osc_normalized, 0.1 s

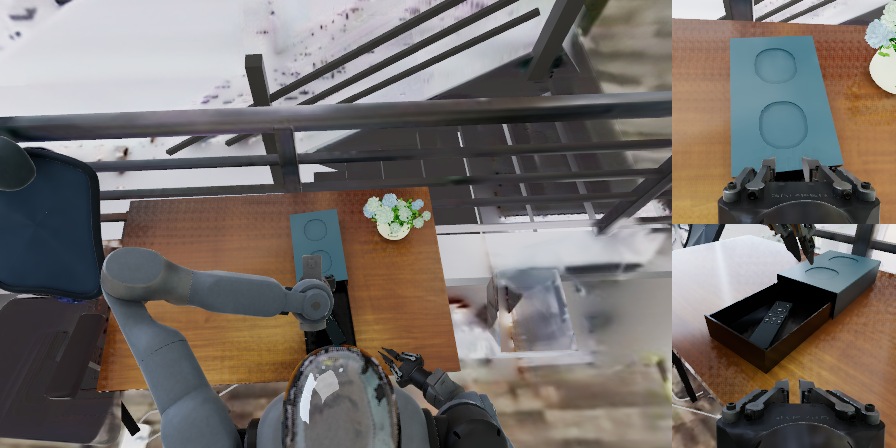R 226 -125 54, 60 57 -56, 69 -72 1, 11. L 429 33 106, 50 -5 -87, -3 -100 4, 30. Camera -5 2 1275, 45 -2 -89, -5 -100 -1

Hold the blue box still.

[-0.017, 0.080, -0.021, -0.002, -0.005, 0.024, 0.92, 0.030, 0.006, 0.001, -0.003, -0.043, -0.044, 0.52]
